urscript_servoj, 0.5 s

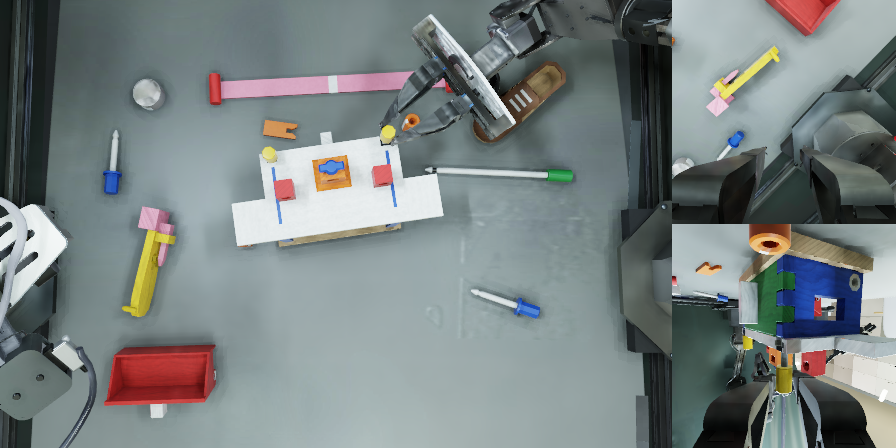R joints -54 26 25 84 81 38, 173 -67 127, -58 79 -19, -81 -59 -1, 14. L joints 2 -30 34 0 93 51, 13 300 204, 0 12 -99, -64 76 9, 25. Camera 24 -4 714, 7 0 -100, 0 -100 -1
servoj([-0.9408, 0.4560, 0.4329, 1.4696, 1.4051, 0.6690]) # right
rq_move(200) # right
servoj([0.0328, -0.5244, 0.5918, -0.0012, 1.6148, 0.8966]) # left
rq_move(154) # left

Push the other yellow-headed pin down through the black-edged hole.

servoj([-0.9384, 0.4989, 0.4358, 1.4673, 1.3949, 0.6380]) # right
rq_move(255) # right
rq_move(153) # left
